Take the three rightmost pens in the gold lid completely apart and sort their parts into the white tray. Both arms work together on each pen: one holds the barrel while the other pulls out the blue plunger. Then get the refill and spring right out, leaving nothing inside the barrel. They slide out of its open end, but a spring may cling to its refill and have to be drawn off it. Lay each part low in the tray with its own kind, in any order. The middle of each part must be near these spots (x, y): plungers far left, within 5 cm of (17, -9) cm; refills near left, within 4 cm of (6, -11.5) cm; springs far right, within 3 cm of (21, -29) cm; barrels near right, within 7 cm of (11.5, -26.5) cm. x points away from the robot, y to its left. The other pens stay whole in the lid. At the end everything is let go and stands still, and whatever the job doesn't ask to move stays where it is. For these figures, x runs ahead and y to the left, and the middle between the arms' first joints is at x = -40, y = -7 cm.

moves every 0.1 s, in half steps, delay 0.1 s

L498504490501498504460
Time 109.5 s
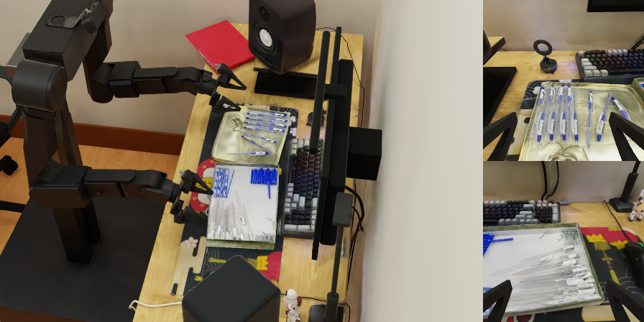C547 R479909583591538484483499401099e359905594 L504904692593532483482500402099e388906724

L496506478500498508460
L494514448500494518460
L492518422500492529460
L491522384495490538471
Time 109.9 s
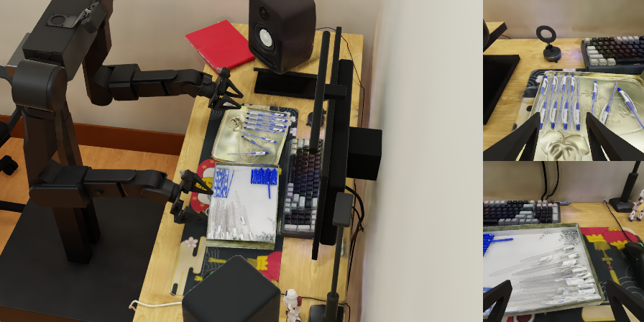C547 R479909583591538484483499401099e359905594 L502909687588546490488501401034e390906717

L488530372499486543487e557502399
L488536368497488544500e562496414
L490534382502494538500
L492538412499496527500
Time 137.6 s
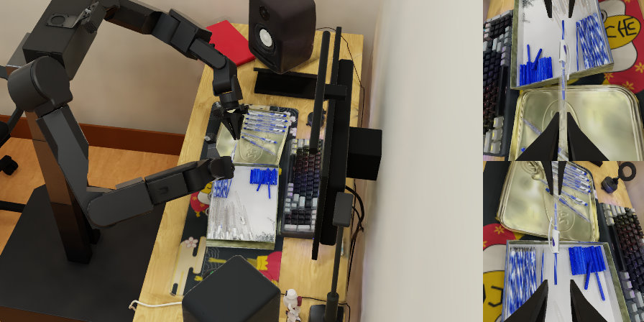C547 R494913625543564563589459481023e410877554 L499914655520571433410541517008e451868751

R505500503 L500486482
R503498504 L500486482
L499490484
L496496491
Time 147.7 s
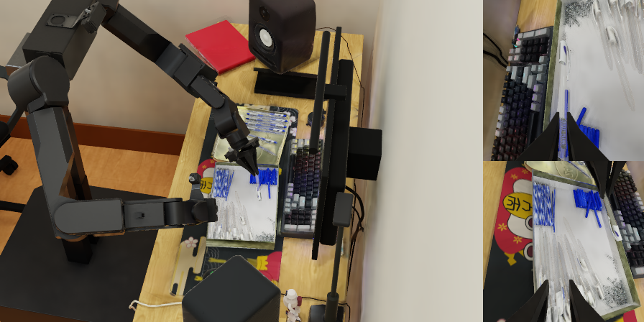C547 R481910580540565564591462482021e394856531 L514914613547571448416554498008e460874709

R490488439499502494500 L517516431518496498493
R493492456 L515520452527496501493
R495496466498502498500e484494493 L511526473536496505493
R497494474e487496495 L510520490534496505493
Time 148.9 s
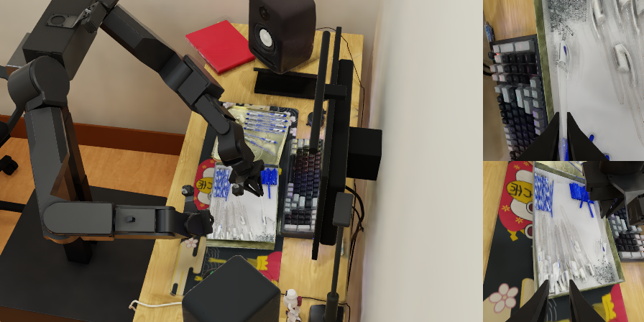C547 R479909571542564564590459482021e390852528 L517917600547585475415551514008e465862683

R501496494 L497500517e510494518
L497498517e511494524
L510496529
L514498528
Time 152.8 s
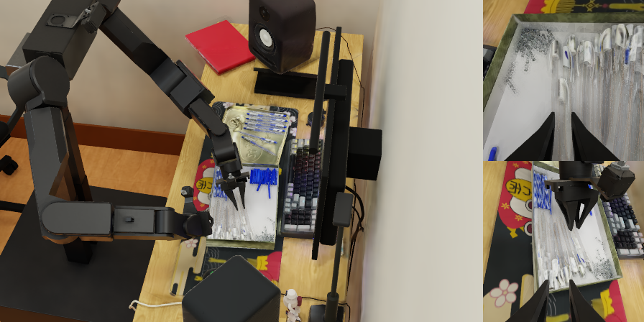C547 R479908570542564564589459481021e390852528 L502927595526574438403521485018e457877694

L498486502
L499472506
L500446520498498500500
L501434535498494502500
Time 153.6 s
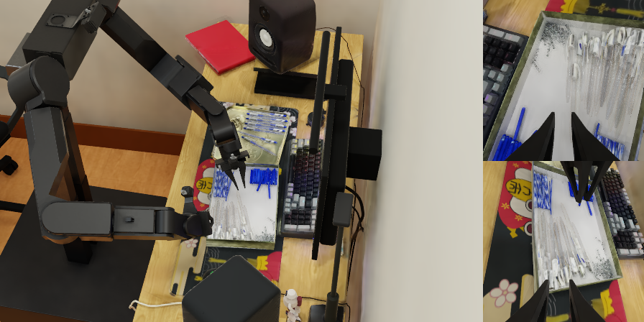C547 R479908570542564564589459481021e390852528 L502916612530580448406515470018e453881707

L498514653506458519500
L498510653508458519500
L496508650508458519500
L496512652508458519500
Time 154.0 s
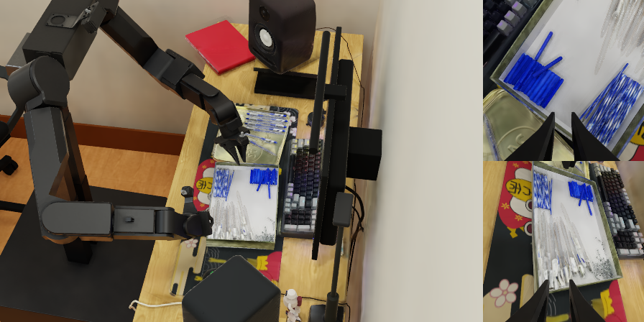C547 R479908570542564564589459481021e390852528 L502918641532588464418506443018e445887723

L497514646508460519500
L498514639510462518500
L498522613507472513500
L497528588504480509500e481488559
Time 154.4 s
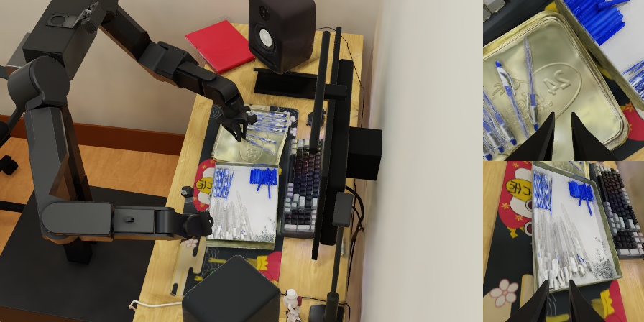C547 R479908570542564564589459481021e390852528 L503920665529593477434502425018e438888735

L492538561502488508500e489488547
L493538548505496503500
L487536525
L486534519503500505500
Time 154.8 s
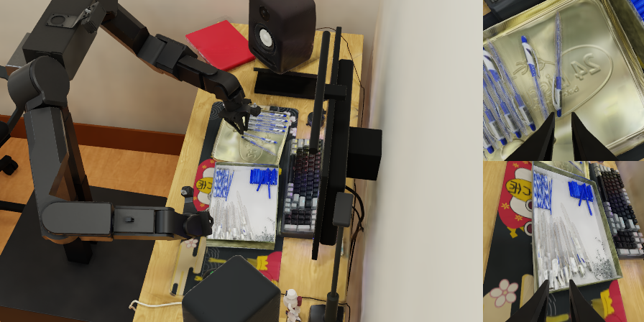C547 R479908570542564564589459481021e390852528 L504924672530593478438501421018e437887741

L487526519
L489522518e502488520
L489520518e502488520
L495514524505500503500
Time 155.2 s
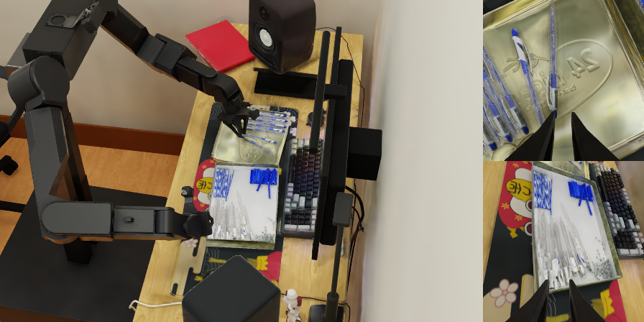C547 R479908570542564564589459481021e390852528 L502927672527594478437500422018e437886742

L502504518
L501504516
L501504514
L500504510
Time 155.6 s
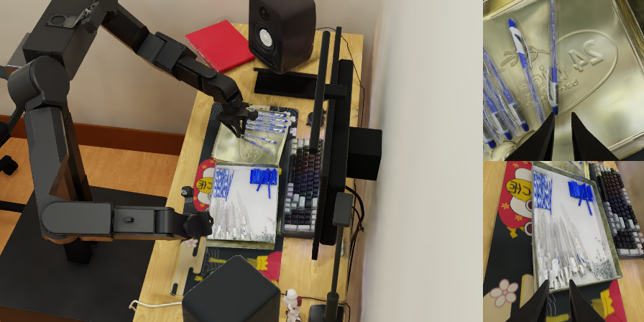C547 R479908570542564564589459481021e390852528 L502928673527594478438500422018e437886743

L499502504
hold
hold
L500508502500498500500
L500516502500496500500
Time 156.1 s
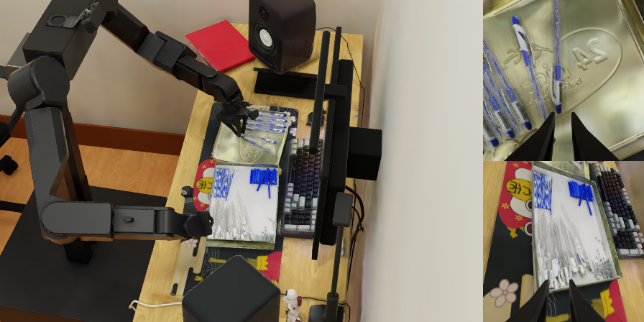C547 R479908570542564564589459481021e390852528 L502928674528594478438500422018e437886743

L498522502
L493524497
L491522496
L491518496e504496501
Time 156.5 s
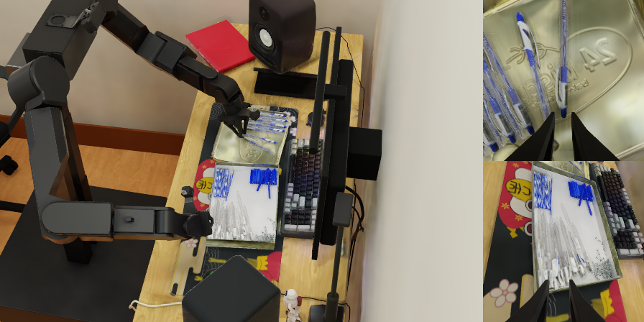C547 R479908570542564564589459481021e390852528 L503930675528594479440500420018e437886743

L491512496e507494503
L491508494
hold
hold
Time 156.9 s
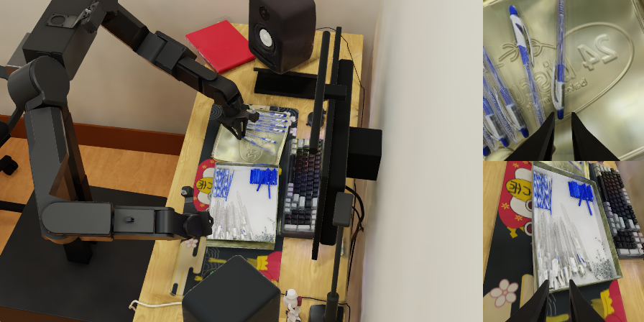C547 R479908570542564564589459481021e390852528 L502931674528594478440499420018e437885744

R503498516498500498505 L498502500502502500482
R506498529498502498505 L498500500502502500482
R509494555 L497500496502502500494
R508498570502496500500 L497498495
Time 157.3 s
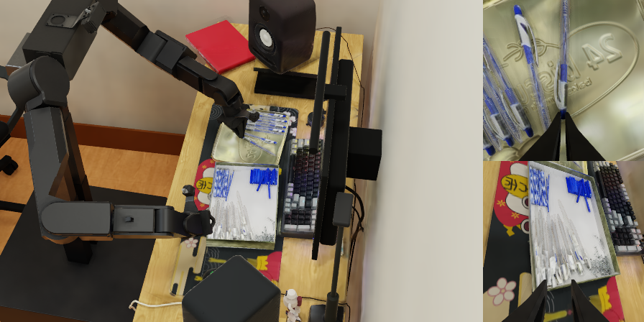C547 R480908570545567560589459480025e390853529 L503931675528594479440500420005e437885744

R511498584 L497482495
R511496585502496500500 L497464495
R510498580 L502438489499506496496e523476514
R508496580 L509416484498512492496e534464518
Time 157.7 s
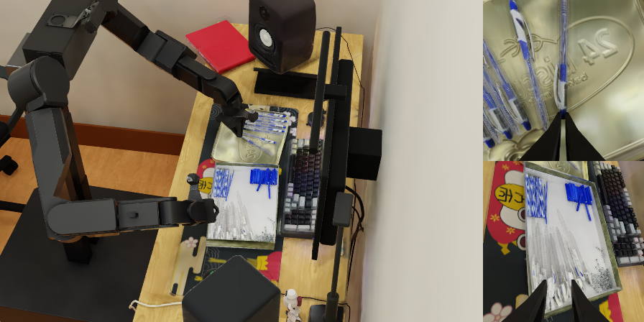C547 R483908581545568558589459480025e393857532 L500928674525595480439499421005e439883744

R510496580502496500500 L509418465507536482496
R510496578 L500436441510554478496
R510492582 L489460425512566477496
R510492580502496500500 L492468422511570475496
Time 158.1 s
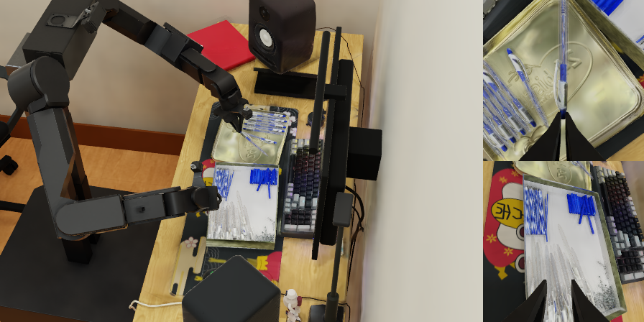C547 R485908592544569557589459481025e397862536 L500918665528593477416512447005e447876745

R510494580 L494472422509570472496e557454478
R512492579502496498500 L494478422505570473496e554456473
R510492578 L495486434505562474496
R507492574504496499500 L498490441503552477496
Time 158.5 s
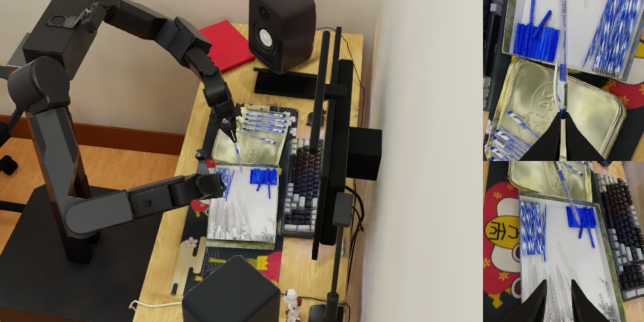C547 R487907602545570555589459480025e401866540 L498914651532589467405532494005e456869741

R508498568 L496490448501538484496
R508502562502496500500 L497488456498526490496
R513508553 L500490471498518492496
R514512548 L504490479499510494496
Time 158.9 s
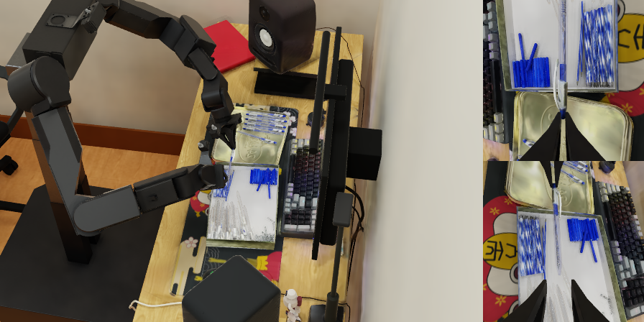C547 R489908611544570556589460480025e404870544 L496914645531587461409539514005e460866738

R518518539 L503490483499506496496
R517522533 L503490483499506496496
R514518528 L503488483
R511512524 L503488485
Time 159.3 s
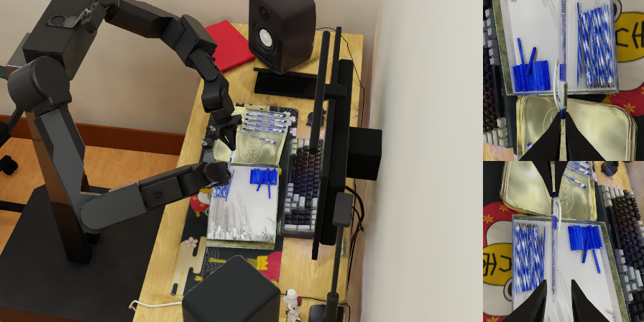C547 R491912615544570556589460480025e407872548 L497914644531586460410540517005e461865737

R508506521 L503490485
R508502521 L503490485
R506500519 L502490489
R504498518 L501494496
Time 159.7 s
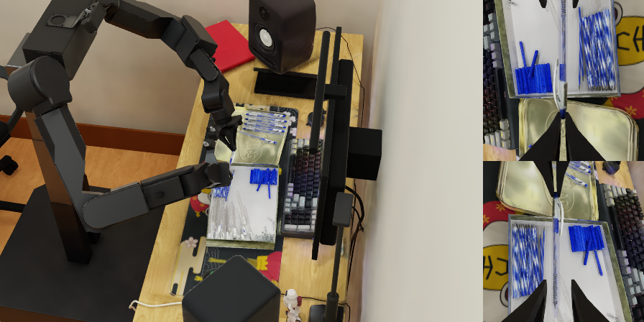C547 R492913616544570556589460480025e408872549 L497913642531586460410541518005e461865737

R504498518 L502496500
R503498516
R503498514
R501500506
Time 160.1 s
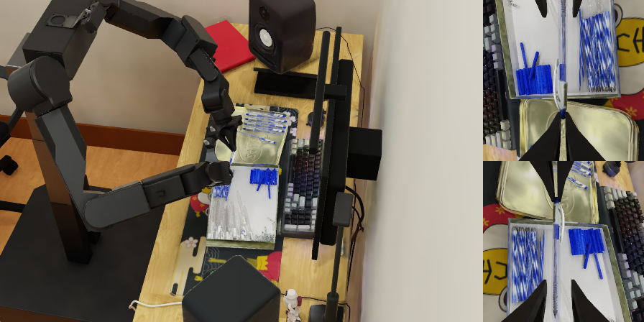C547 R492913618544570557589459481025e409873549 L497913642531586460410541518005e461865736

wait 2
R499500504
R498502509
R496502509
R494504509
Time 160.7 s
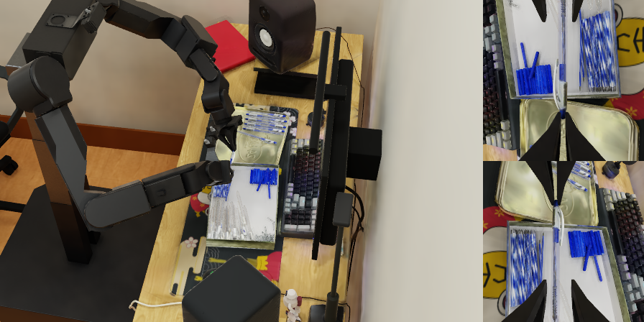C547 R493913618544569557589459481025e409873550 L497913642531586460410541518005e461865736

R495504505
R495502503
R495502503
R495502503
R495502503
R495502503
R496502503
hold
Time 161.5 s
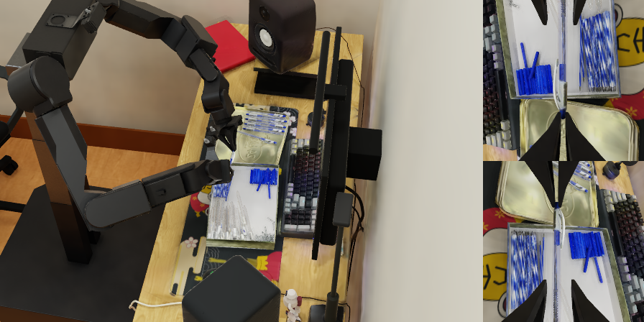C547 R492913619544570557589459481025e409873550 L497913642531586460410541518005e461865736

hold
hold
R498500500500500500474
R500500500500500500475
R500500500500500500487
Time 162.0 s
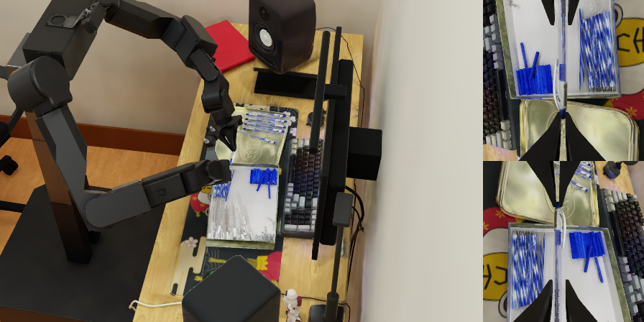C547 R492913619544570557589459481008e409873550 L497913642531586460411541518005e461865736

R500500500500502500493
R502500500500502500493
R502500500500500500493
hold
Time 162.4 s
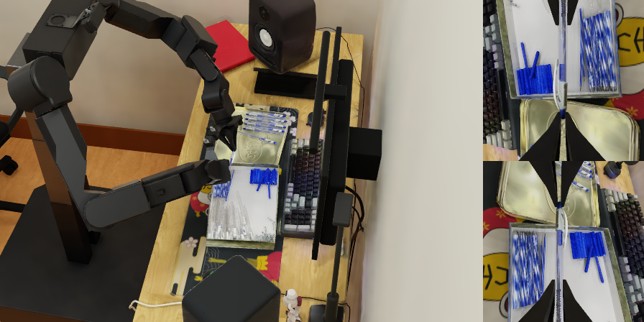C547 R492913619544570556589459481008e409873550 L497913643531586460411541518005e461864737

hold
R501498496 L501500506
R501500494 L503500514
R498500480 L506500531
R495498466 L510500551
R496500460 L513502556
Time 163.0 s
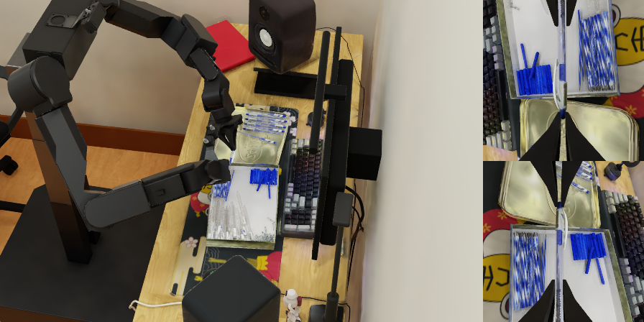C547 R491913620543568559590459482008e408873549 L496912645530585457411542520005e461863740

R494506448494504499493 L515506556504494499496
R494504452494504499493 L513506542502494502496
R495502466 L506504527
R496502478 L500504512
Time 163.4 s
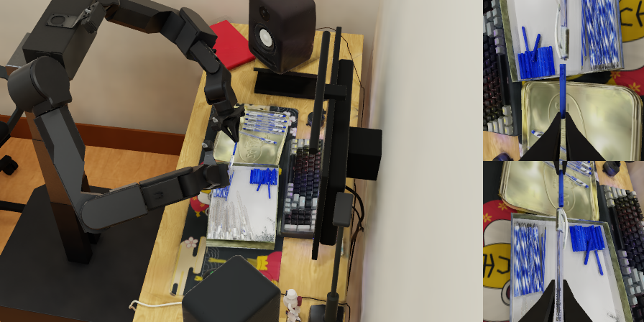C547 R491913615544569557589459481008e407872548 L499912651531586459411542518005e460862744

R496502478 L500504510
R496502478 L500504510
R498502478 L500504510
R498502480 L500504510
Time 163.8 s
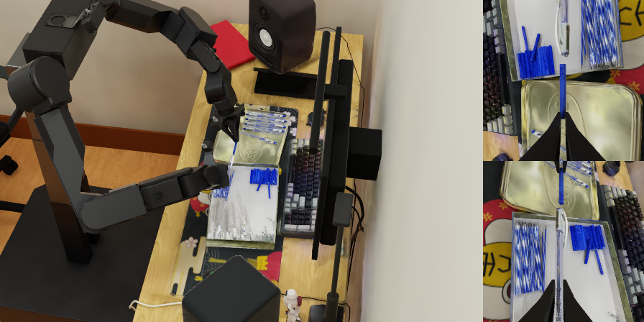C547 R491913615544569558589459481008e407871547 L499912652531586459411541518005e460862744

R498502482 L500504510
R497502484 L500504508
R499500494 L498504502
R498500498 L496504501
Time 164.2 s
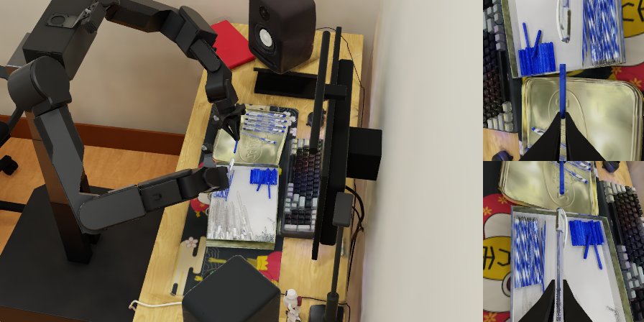C547 R491914612544570556589459481008e406871546 L499912653532586459411541518005e459861745

L496504499
L496504499
hold
hold
hold
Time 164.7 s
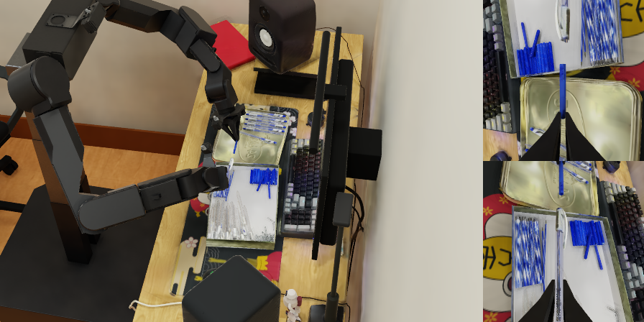C547 R490914612544570556589459481008e406871546 L499913653531586459410541518005e460862744

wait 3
R506502489 L508504488
R510502478 L518506476500498502496
R526504446500506502493 L545516448503494504496
R540508416498514502493 L562516414501492506496
R559508386495530503493 L583512395501490506496
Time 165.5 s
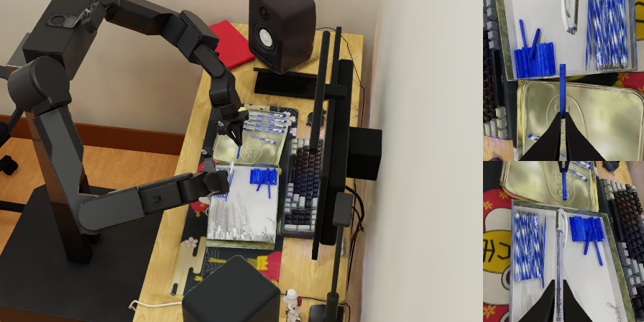C547 R493915605545569556589459479008e406869545 L505916645529587460408537514005e463862735

R562512373493540506493 L588520399502488508496
R561520400495552507493 L583534434506488509496
R559524429496558509493 L572542463508490511496
R542520477494556511493 L555540497508494509496
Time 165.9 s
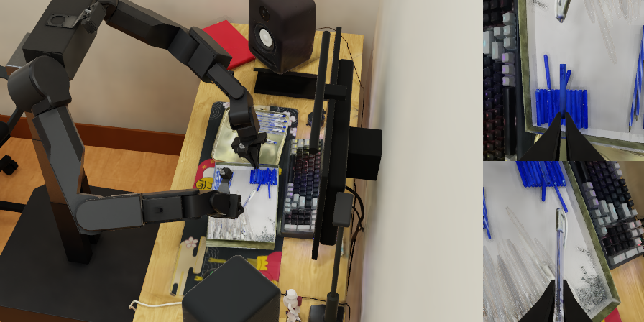C547 R505917580559575531577459452008e406869545 L516922628523589460405529510005e469860714

R528522519493552518493 L544536516507494507496
R517500542491536518493 L527522513507498503496
R519474541489526518493 L517512503
R519468531487512519493 L510498490
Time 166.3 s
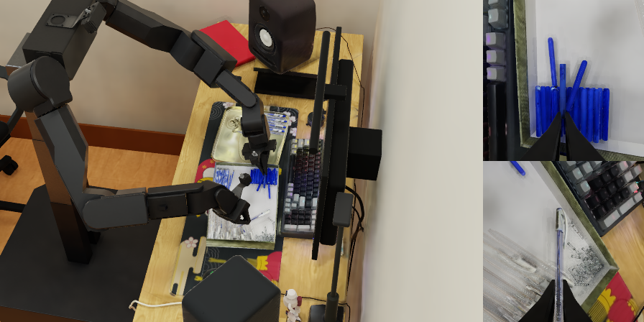C547 R506921580550586502565464433008e410874552 L521929631520591463403524508005e471858707

R522468528486500519493 L508494490
R519476523489498515493 L511490496501500496514
R513492522496498511493 L511490496501500496511
R504502522500498508493 L509488496501502496509
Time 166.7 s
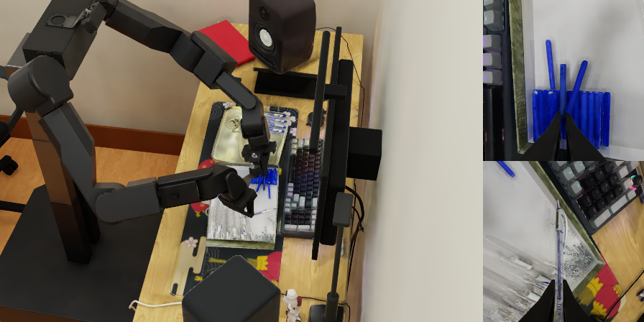C547 R509916581542591493567464435008e416873555 L521929630520591463403524508014e471858706

R506504519499498506493 L507490496
R507498517 L505476497501502496510
R506500517 L498466498502500498510
R494512509506498499493 L491454498498502498506
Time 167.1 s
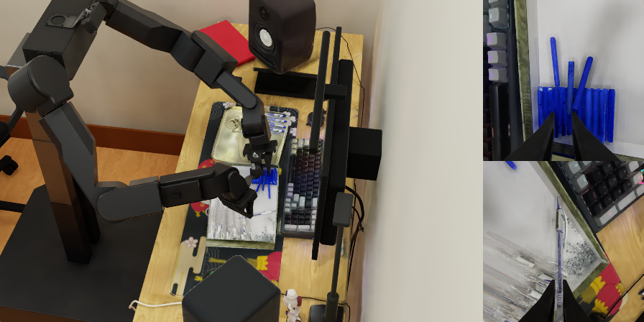C547 R508917580539592492568465436008e416873555 L521927630521592466404525509023e471857707

R482524500507498496493 L492448502
R476530493514498487493 L500462512
R474526485518500478493 L502472510
R485512485514502479493 L501482504
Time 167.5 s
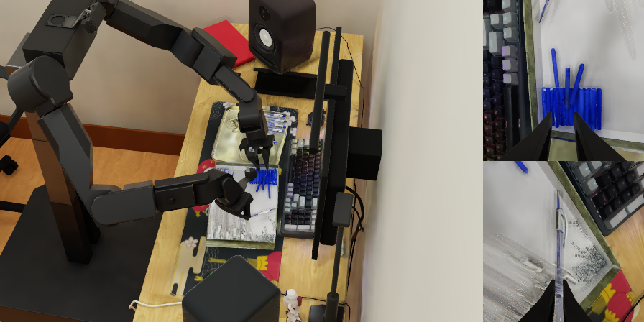C547 R505922580548588502566465433008e411875553 L519921630521591465404526510024e471857710

R491504494511500484493 L503484504
R499498504510498488493 L506490507
R498498502507500493493 L506490509e496506509
L506492509e496506509
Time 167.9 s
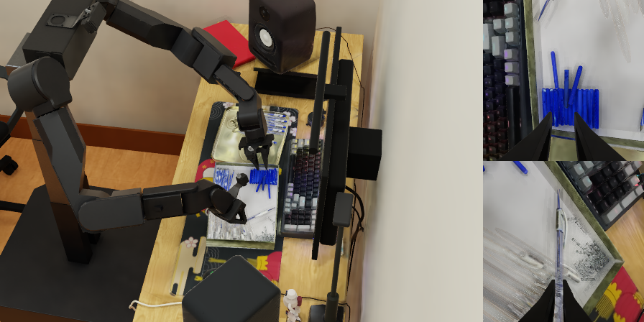C547 R504922580556583507563463431008e404877551 L519919629521591464404526510024e471857710

L503496505
L499502504
L497502507
L499504506
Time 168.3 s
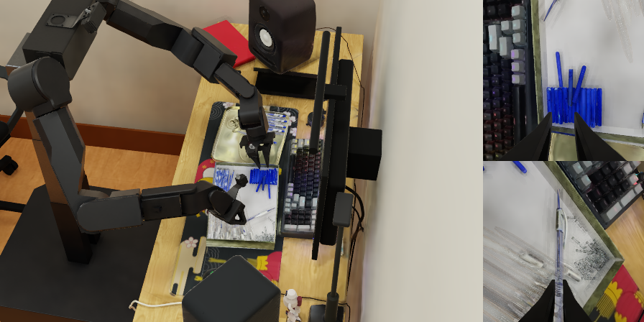C547 R504923579556583507562464431008e404877551 L520918629522591463404527510024e471857711

L499504506
L497506505
L499506504
L498504502
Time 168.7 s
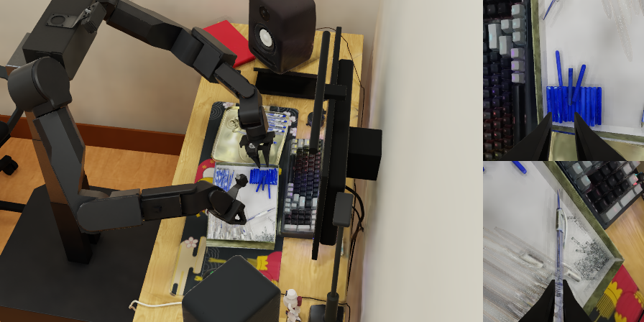C547 R504923579556582507562464431008e404877551 L519918630521591463404526509024e471857711

hold
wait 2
R500498498506500491493 L490496500498502498500
R497496496511500484493 L478492502495502497500
R485502489513492481493 L464488505493506495500
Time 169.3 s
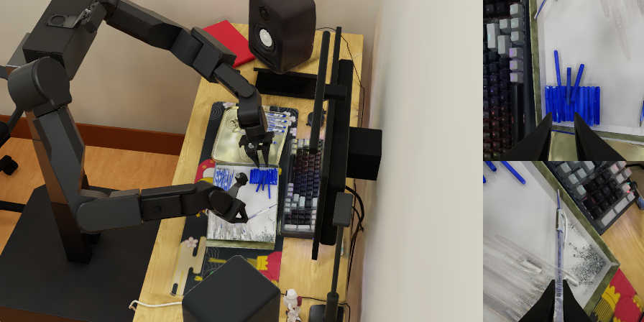C547 R505921580562577512560462429008e402877550 L518918631522590463404528509024e470859714

R485504487514484479493 L458486504491508496500
R496498493510462488493 L457480500491510494500
R506496501504442497493 L457478499491510494500
R520490496498438498493 L457478499491508494500
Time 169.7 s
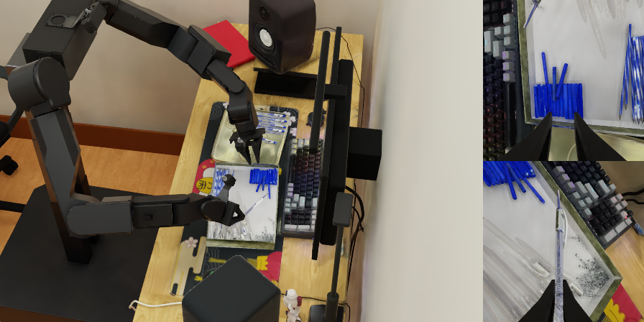C547 R503920584563567539574461446008e402872546 L510916632523587457406531512024e467862721

R522486498500436498493 L455480501491508494500
R498498511496452503493 L455482501493510493500
R484504520495470505493 L458482502493508493500
R454500554496482503493 L458480502491508494500
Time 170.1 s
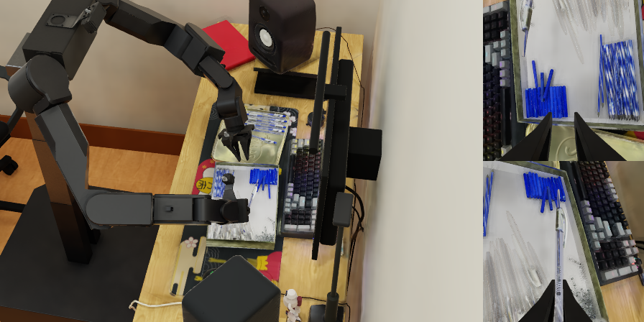C547 R505915587548565559587458476008e412862543 L502913633524584451408535515024e464865728

R440494567493492504493 L456482505491508494500
R434484579 L464486503493508493500
R441486571500496500493 L469488498495508495500
R459486549 L478496492495506497500
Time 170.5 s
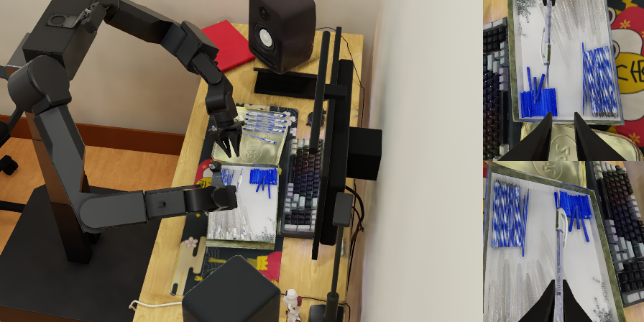C547 R494915599544570556589459480008e407865543 L495910634525581446410539517024e461867733

R470488535 L486504491495504497500
R483494516500500500493 L494516491
R486498511 L500522488
R491500504 L504520487
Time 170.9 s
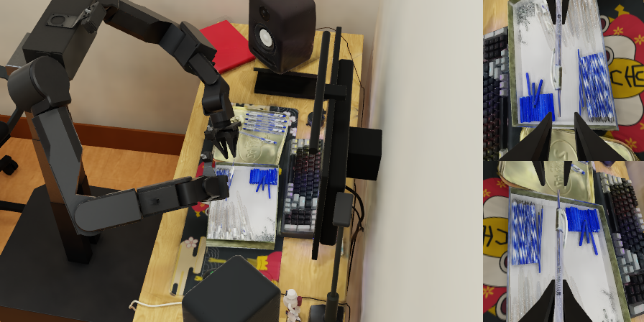C547 R491913604544570557589458481008e404868543 L495911633526578443411542517024e460868733

R492500502 L504524489
R494502499 L497518484
R494504499 L494512481
R496504499 L493508485
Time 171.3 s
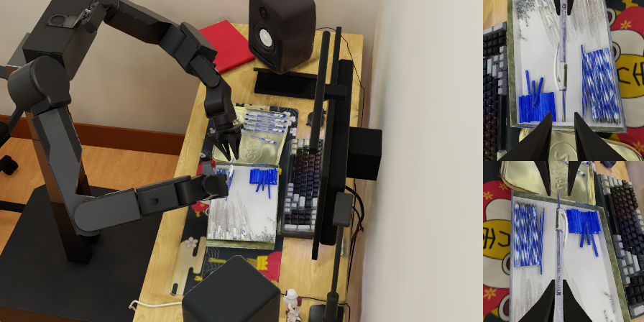C547 R490913605544569557589458481008e404868543 L496913633526579444411541517024e460869733

R496504499 L493506487
R496502499 L494506489
R498502498 L494506489
L494506489
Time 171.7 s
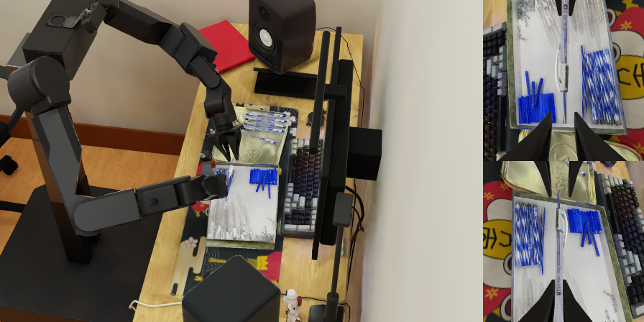C547 R490913605544569557589459481008e404868543 L496914632526579444411541517024e460869732

L494502491
L497500495
hold
hold
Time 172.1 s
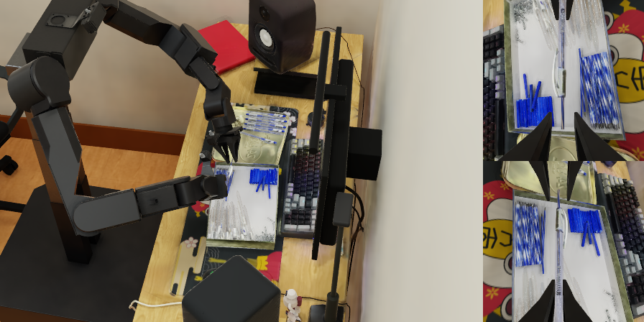C547 R490913605544569557589459481008e403868543 L495914631525579444410541518024e460869731

L500500498500500500477
L502500498500500500477
L502500500500500500489
hold
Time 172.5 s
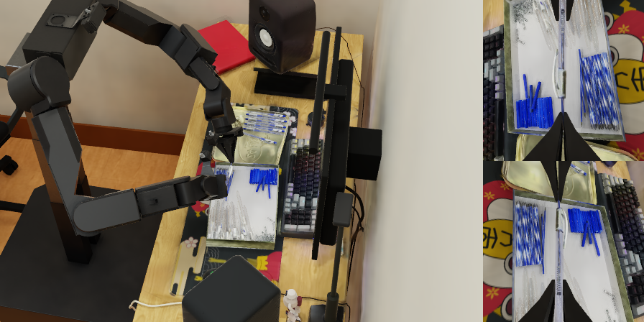C547 R490913605544570557589459481008e403868543 L495914631525579444410541517001e460869731

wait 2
L502496502504500499500
L502490502510500498500
R500500500502500500493 L500480500516500497500
R502498500506500499493 L502468498521502494500
